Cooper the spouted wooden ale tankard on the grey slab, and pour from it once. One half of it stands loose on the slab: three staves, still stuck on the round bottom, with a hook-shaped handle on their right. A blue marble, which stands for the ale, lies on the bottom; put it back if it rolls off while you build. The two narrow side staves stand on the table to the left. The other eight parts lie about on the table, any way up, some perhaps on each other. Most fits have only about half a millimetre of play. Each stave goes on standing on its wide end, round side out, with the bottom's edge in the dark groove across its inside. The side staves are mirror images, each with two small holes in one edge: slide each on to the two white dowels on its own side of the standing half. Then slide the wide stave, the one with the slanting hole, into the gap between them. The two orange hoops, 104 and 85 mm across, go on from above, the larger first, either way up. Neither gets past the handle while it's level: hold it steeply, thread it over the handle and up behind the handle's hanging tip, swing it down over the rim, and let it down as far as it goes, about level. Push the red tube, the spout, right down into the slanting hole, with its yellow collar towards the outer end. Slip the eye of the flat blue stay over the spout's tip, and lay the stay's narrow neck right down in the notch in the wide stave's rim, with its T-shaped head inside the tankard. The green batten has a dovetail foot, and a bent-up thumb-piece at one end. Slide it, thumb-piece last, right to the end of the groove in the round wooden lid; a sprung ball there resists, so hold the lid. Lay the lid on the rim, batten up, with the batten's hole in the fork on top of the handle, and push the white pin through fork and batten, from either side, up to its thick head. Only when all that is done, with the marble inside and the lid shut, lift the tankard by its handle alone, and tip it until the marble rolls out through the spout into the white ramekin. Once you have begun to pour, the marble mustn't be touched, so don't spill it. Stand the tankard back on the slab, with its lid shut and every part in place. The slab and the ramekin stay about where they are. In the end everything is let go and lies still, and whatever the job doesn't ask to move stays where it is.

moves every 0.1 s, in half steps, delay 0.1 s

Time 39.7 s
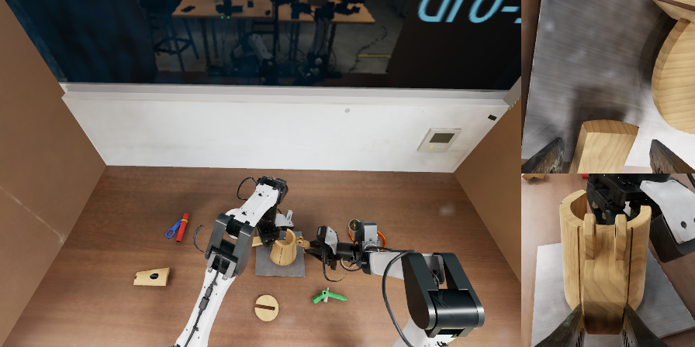C548 R541705345410535528529500596021 L508722361494598482531485406052

L490500499
L490500499
L490500501
L490500499
L490498499
L490500499
L492500501
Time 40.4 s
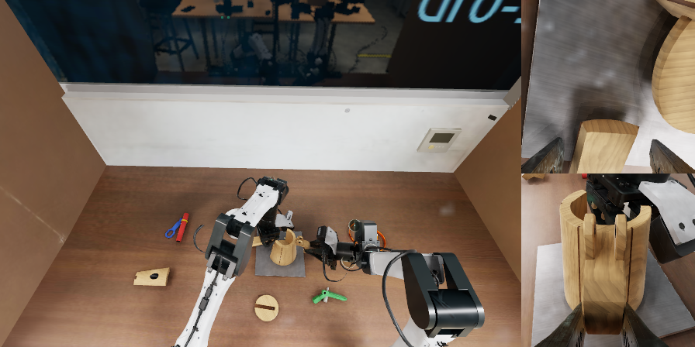C548 R541705345410535528529500596021 L507722361493598483531486406052

L494500501
hold
hold
hold
hold
